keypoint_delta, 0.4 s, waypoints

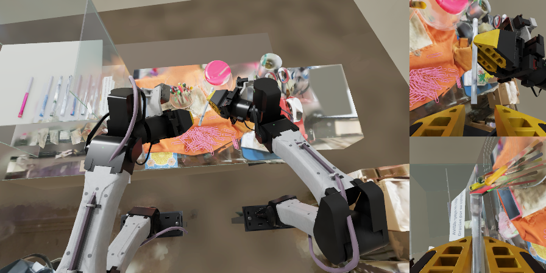R 15 566 355, -83 29 48, 27 96 -12, 8. L -56 519 265, 67 54 52, 70 -70 -18, 25. Camera 798, -1 93 38, 100 1 0

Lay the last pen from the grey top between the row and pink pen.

R499493491500501498495486501 L503505506506498495501505497
